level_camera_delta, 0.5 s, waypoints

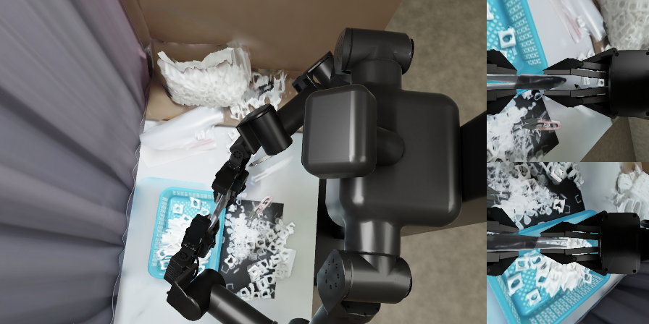R -63 1244 188, -31 75 -58, -88 0 47, 23. L -97 1256 125, 34 69 64, 88 0 -47, 19. Camera 1366, 0 97 24, 100 0 0

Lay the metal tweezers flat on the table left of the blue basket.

R512489523502507499515 L487495474500492500481
